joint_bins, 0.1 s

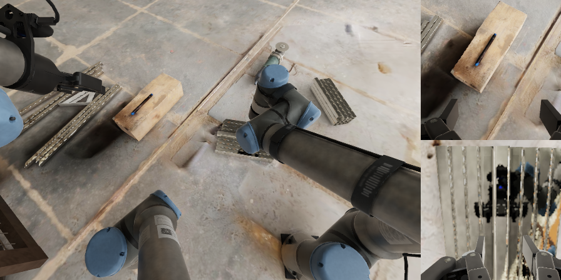R joints -53 -96 -118 -56 90 134, 455 -130 102, -1 -1 -100, -99 13 0, 44. L joints -45 -55 -111 -84 69 40, 380 366 415, 48 -2 -87, -1 -100 2, 88. Camera 78 13 754, 45 5 -89, 6 -100 -3

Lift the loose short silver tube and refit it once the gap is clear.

128 124 125 136 128 128 129 128 128 128 128 128 128 255
